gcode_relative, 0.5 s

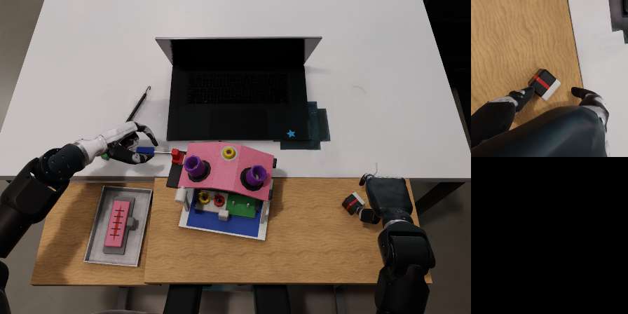R 487 -266 66, 27 21 -94, 96 -13 24, 46, tips 11 88 164, 12 152 178, -5 101 117, -19 108 113, -38 117 110. L 542 209 102, -11 -79 -60, 99 -16 4, 24, tips 11 105 158, 11 154 161, 26 112 111, 34 109 111, 57 108 108. Camera 133 -19 880, 47 4 -88, 9 -100 0

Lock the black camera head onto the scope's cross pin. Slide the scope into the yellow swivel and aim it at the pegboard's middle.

T1 G91 G1 X2.5 Y9.2 Z-1.1 A-12.9 B3.3 C14.8 S54.3
T1 M100 (thumb) 0.1 -1.1 0.4
T1 M100 (index) 0.2 1.3 0.0
T2 G91 G1 X15.2 Y19.7 Z-22.0 A20.6 B-1.1 C-0.2 S30.1
